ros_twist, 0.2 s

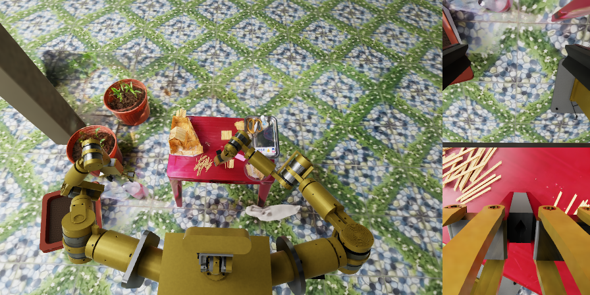R 505 8 27, 26 14 -95, 47 -88 -1, 0. L 345 495 120, 0 2 -100, 2 -100 -2, 91. Camera -87 -4 1323, 47 0 -88, 3 -100 2

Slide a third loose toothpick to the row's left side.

right_twist: {linear: {x: -0.027, y: 0.050, z: 0.000}, angular: {x: 0.00, y: 0.00, z: 0.00}}
right_gripper: {position: 0.000}
left_twist: {linear: {x: 0.000, y: 0.000, z: 0.000}, angular: {x: 0.00, y: 0.00, z: 0.00}}
left_gripper: {position: 0.091}
